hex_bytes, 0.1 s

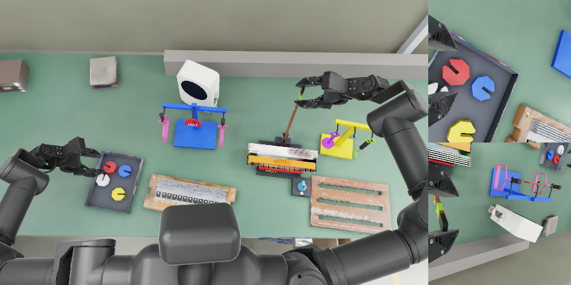R 284 917 556, -61 72 34, 11 -34 93, 48. L -422 1207 409, 54 83 17, 30 0 -95, 60. Camera 1278, 1 92 38, 100 -1 0

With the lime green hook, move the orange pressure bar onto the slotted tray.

8008008008008008008E18008008008008008006EB
